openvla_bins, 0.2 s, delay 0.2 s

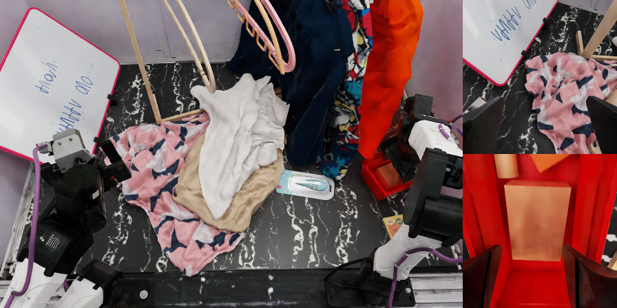R 441 37 1021, 36 31 88, 38 81 -44, 67. L -294 17 815, -29 -65 70, 93 -36 5, 91. Camera 957, -1 -51 -86

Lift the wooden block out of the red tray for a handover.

128 128 128 128 128 128 190 128 128 128 128 128 128 255
